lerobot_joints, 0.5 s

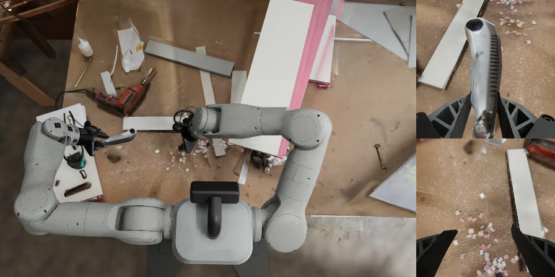R joints -149 77 146 -108 104 30 9, 328 134 209, 3 47 -88, 100 -5 0, 71. L joints 97 7 -70 -79 -46 -10 -70, 331 437 152, 15 -54 -83, -95 -31 3, 30. Camera -20 15 1306, 31 0 -95, 3 -100 0
{"right_j1.pos": -148.7, "right_j2.pos": 76.7, "right_j3.pos": 145.5, "right_j4.pos": -108.0, "right_j5.pos": 104.1, "right_j6.pos": 30.3, "right_j7.pos": 9.3, "right_grip.pos": 87, "left_j1.pos": 96.5, "left_j2.pos": 7.1, "left_j3.pos": -70.2, "left_j4.pos": -78.9, "left_j5.pos": -46.2, "left_j6.pos": -10.1, "left_j7.pos": -69.7, "left_grip.pos": 36}

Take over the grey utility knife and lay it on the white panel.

{"right_j1.pos": -144.1, "right_j2.pos": 68.3, "right_j3.pos": 144.1, "right_j4.pos": -115.5, "right_j5.pos": 103.3, "right_j6.pos": 34.4, "right_j7.pos": 9.7, "right_grip.pos": 88, "left_j1.pos": 42.2, "left_j2.pos": 12.6, "left_j3.pos": -12.3, "left_j4.pos": -74.0, "left_j5.pos": -66.3, "left_j6.pos": 12.6, "left_j7.pos": -47.5, "left_grip.pos": 0}
